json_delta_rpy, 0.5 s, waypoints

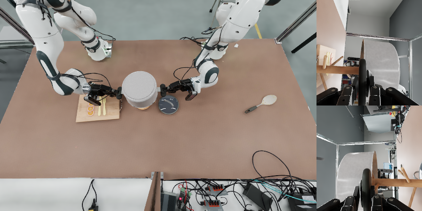R 488 -232 244, 20 96 17, 2 17 -98, 23. L 471 54 243, 28 -95 12, 5 14 99, 23. Camera 828 27 939, -34 -2 -94, 0 100 -2

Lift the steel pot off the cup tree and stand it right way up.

{"right": {"position": {"x": -46.2, "y": 1.7, "z": 169.2}, "rotation": {"roll": -2.3, "pitch": 19.8, "yaw": -0.3}, "grip": 0.00}, "left": {"position": {"x": -52.5, "y": 0.2, "z": 160.1}, "rotation": {"roll": -4.2, "pitch": 19.7, "yaw": -0.3}, "grip": 0.00}}
